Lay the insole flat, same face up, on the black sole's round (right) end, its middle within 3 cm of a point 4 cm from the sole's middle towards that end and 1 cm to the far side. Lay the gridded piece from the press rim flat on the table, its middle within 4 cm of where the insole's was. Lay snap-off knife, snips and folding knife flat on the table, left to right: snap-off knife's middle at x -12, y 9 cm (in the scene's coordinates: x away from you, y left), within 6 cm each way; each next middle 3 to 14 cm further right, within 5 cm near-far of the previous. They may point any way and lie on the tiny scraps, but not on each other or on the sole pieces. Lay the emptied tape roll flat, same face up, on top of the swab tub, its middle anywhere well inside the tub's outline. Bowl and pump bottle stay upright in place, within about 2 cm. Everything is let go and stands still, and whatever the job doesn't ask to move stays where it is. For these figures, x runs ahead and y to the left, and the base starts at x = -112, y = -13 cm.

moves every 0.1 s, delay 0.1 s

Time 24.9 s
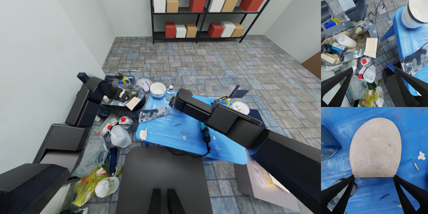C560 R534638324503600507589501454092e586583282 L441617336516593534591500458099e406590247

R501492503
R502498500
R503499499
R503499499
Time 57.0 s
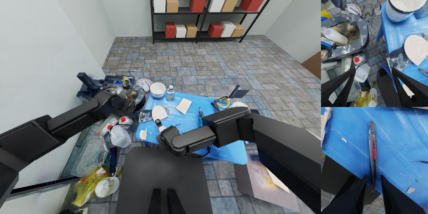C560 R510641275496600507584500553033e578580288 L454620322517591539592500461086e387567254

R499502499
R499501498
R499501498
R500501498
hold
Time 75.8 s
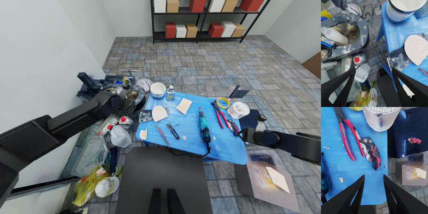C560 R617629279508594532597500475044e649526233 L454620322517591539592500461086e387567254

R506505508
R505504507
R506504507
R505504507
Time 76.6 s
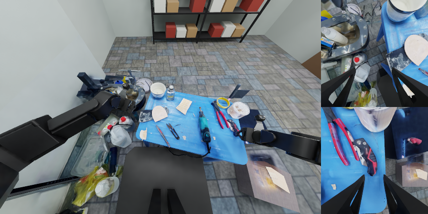C560 R620633281508594533597500474044e649529233 L454620322517591539592500461086e387567254

R501497505
R501497505
R501497505
R501498504
R501498503
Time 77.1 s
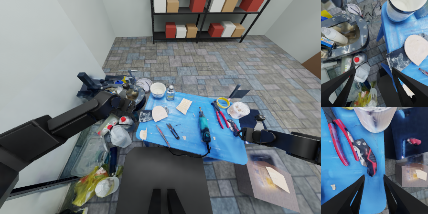C560 R620633281509594533597500474044e649529233 L454620322517591539592500461086e387567254

R501498503
R501498503
R501499502
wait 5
R498507504
R497515508500499500500
R495520508
R499518507
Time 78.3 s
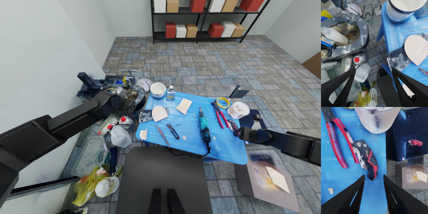C560 R619636284509594534597500476044e649532233 L454620322517591539592500461086e387567254

R502512503
R501509500
R499505498498500500460
R498504497498500500460
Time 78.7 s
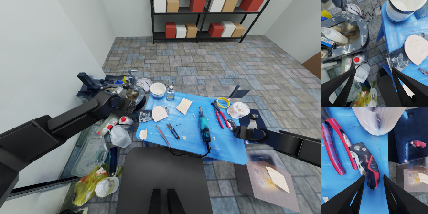C560 R620640286509594534597500475040e648537234 L454620322517591539592500461086e387567254

R498503497499500500466
R498503497499500501466
R498503497499500501466
R498492493
R497480489
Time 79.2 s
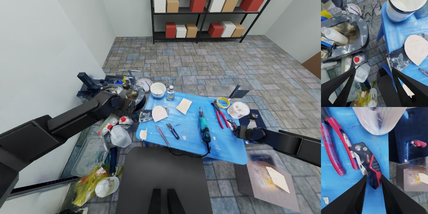C560 R620640286509594534597500475035e648536234 L454620322517591539592500461086e387567254

R495471486
R494467488
R493481492
R493491499
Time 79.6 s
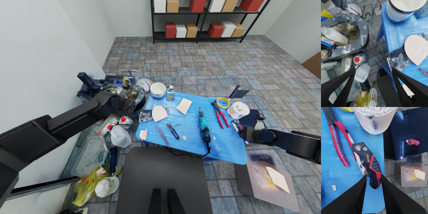C560 R620631282510594533597499475035e649528233 L454620322517591539592500461086e387567254

R496496501
R496496501
R496497501
R496497501
R497498500
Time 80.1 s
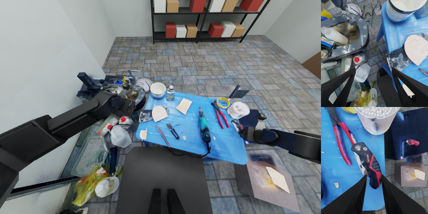C560 R619630282509594533597499475035e649527233 L454620322517591539592500461086e387567254

R498499499
hold
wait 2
R491490500500499500490
R480481501
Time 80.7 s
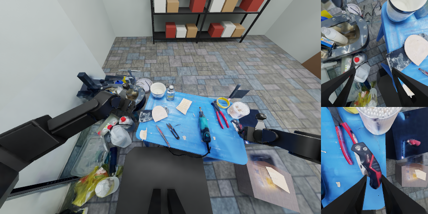C560 R618630282508594533597500475035e649527233 L454620322517591539592500461086e387567254

R466483503501494501490
R459489508502491502490
R456496506502491502490
R454501501500491503490
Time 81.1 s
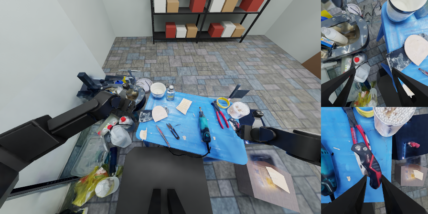C560 R609624282509594534598498481035e649530234 L454620322517591539592500461086e387567254

R455502500499491503490
R457501503501491502490
R457500502501492502490
R457501500500492502490
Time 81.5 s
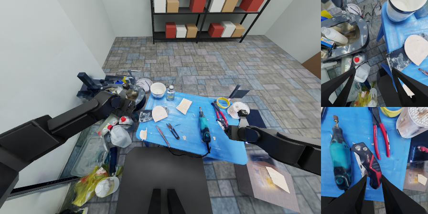C560 R594624283505594534600498491035e646542238 L454620322517591539592500461086e387567254

R456500502500491502490
R457500502500491502490
R457500502500490502490e481530522
R458500501500490502490e479530523
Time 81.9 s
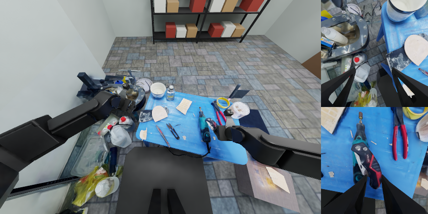C560 R579624283501594534600498502035e640553247 L454620322517591539592500461086e387567254

R458502500500492502490
R458500502501491501490
R457499502500490501490
R458499502500490501490
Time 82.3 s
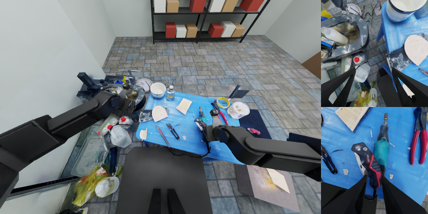C560 R564625284497594533599499512035e632563256 L454620322517591539592500461086e387567254

R459502502501490501490e471521525
R460505502501489501490e471522519
R470520500499493500490
R481527499499496498490
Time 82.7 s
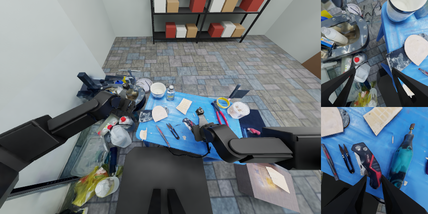C560 R548625284490594533597501525035e621570266 L454620322517591539592500461086e387567254

R490521501
R495519498e495514488
R498519499e499513484
R501519500
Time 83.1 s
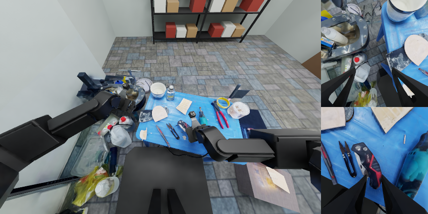C560 R545632284490594533596500528035e617575265 L454620322517591539592500461086e387567254

R500514503
R498510503
R497509502
R497510500
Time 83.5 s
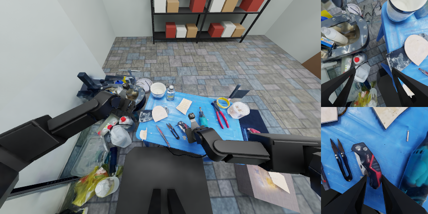C560 R545637285491594533596499527035e618578261 L454620322517591539592500461086e387567254

R497509501
R497509501
R498507500
R498505500500500500514
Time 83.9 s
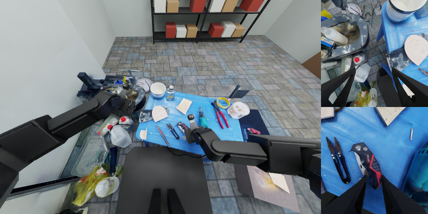C560 R545639285491594534596500527035e617579260 L454620322517591539592500461086e387567254

R499505499500500500512
R499504499499500500511
R500503499
R500503500
